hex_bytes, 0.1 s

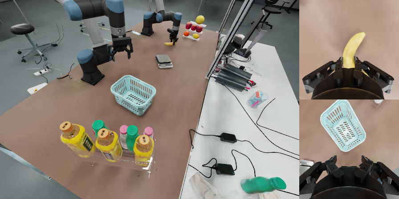R -145 450 680, -1 100 0, -92 -1 -39, 85. L 321 709 1464, 0 100 0, -54 0 84, 34. Camera 759, 5 78 63, 100 -7 0

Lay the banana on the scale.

8008008008008008000048717567DA8028007B3FFB
